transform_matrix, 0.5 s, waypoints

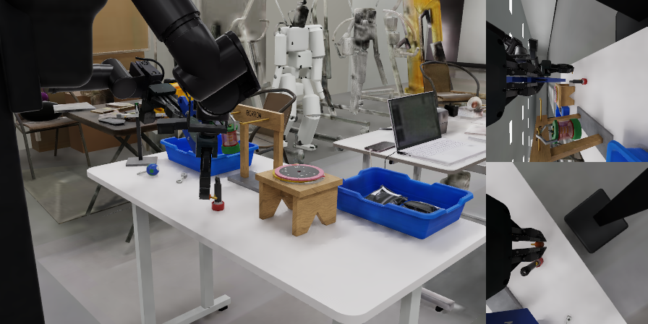R 298 -77 75, -1 10 -99, 59 80 7, 14. L 365 87 240, 2 -91 -41, 100 2 0, 12. Camera -436 -1059 540, 64 71 -30, 75 -67 -1
right matrix: -0.807 0.591 -0.012 0.298 0.587 0.803 0.101 -0.077 0.069 0.075 -0.995 0.075; gripper: 0.014
left matrix: -0.008 1.000 0.016 0.365 0.408 0.018 -0.913 0.087 -0.913 -0.001 -0.408 0.240; gripper: 0.012

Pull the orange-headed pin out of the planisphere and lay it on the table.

right matrix: -0.776 0.630 -0.045 0.301 0.628 0.777 0.040 -0.083 0.060 0.003 -0.998 0.036; gripper: 0.000
left matrix: -0.009 1.000 0.017 0.365 0.408 0.019 -0.913 0.087 -0.913 -0.001 -0.408 0.240; gripper: 0.000
